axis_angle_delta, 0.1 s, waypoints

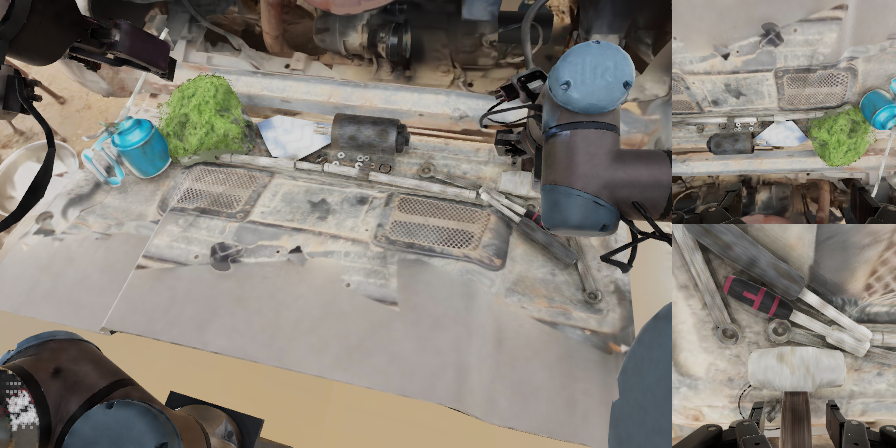R 575 -103 106, 33 1 -94, -2 100 0, 53. L 373 360 445, 47 -2 -88, 2 100 0, 87. Camera 76 2 787, 41 24 -88, 27 -95 -13

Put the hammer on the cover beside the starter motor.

right position: 0.9 0.1 -2.7; rotation: 0.04 0.54 0.84 0.3; gripper: 1.1
